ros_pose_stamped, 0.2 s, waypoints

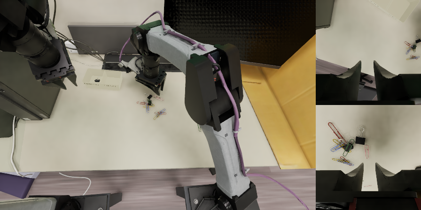R 399 -56 50, -1 0 -100, 87 -50 0, 26. L 326 214 209, 36 13 -93, 36 -93 1, 27. Camera 57 -5 544, 48 -8 -87, -7 -100 5
right_pose: {position: {x: 0.3994, y: -0.0559, z: 0.0497}, orientation: {x: -0.865, y: -0.501, z: 0.002, w: 0.001}}
right_gripper: {position: 0.0261}
left_pose: {position: {x: 0.3260, y: 0.2144, z: 0.2092}, orientation: {x: -0.964, y: -0.182, z: -0.190, w: 0.029}}
left_gripper: {position: 0.0267}

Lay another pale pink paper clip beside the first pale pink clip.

right_pose: {position: {x: 0.3960, y: -0.0518, z: 0.0423}, orientation: {x: -0.859, y: -0.512, z: 0.010, w: -0.002}}
right_gripper: {position: 0.0273}
left_pose: {position: {x: 0.3208, y: 0.2150, z: 0.2133}, orientation: {x: -0.963, y: -0.184, z: -0.192, w: 0.040}}
left_gripper: {position: 0.0258}
